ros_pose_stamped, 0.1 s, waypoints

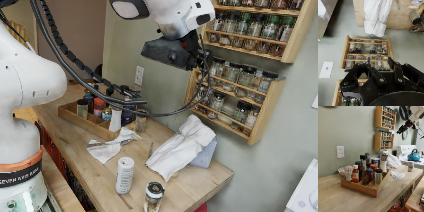R 455 -161 410, 75 2 -66, -4 100 -1, 60. Camera -74 -515 520, 69 62 -37, 71 -68 18
pose: {position: {x: 0.4545, y: -0.1613, z: 0.4096}, orientation: {x: -0.020, y: 0.910, z: 0.004, w: 0.413}}
gripper: {position: 0.0600}

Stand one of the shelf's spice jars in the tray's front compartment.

pose: {position: {x: 0.5019, y: -0.1580, z: 0.4316}, orientation: {x: -0.001, y: 0.911, z: 0.014, w: 0.413}}
gripper: {position: 0.0521}
